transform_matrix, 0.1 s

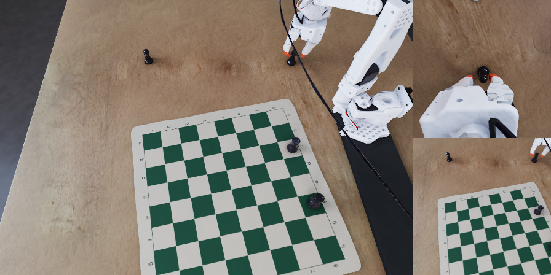R 79 -179 34, -1 0 -100, 93 -36 -1, 27. Camera 293 285 493, 0 -48 -88, -100 5 -3
matrix: 0.360 0.933 -0.015 0.079 0.933 -0.360 -0.003 -0.179 -0.008 -0.013 -1.000 0.034; gripper: 0.027

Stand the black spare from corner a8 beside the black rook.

matrix: 0.352 0.936 -0.017 0.084 0.936 -0.352 0.002 -0.179 -0.004 -0.016 -1.000 0.033; gripper: 0.006
